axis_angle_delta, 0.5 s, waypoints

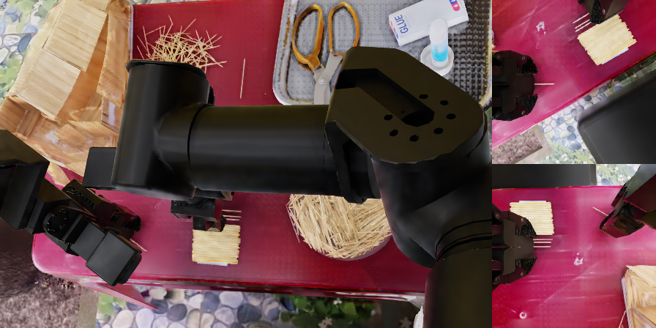R 328 93 19, 1 16 -99, 100 -5 0, 0. L 284 235 15, 0 -1 -100, -85 52 0, 0. Camera 151 -197 875, 26 27 -93, 8 -96 -26

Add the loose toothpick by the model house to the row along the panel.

right position: 0.0 0.1 0.0; rotation: 0.86 0.50 0.09 0.4; gripper: 1.5
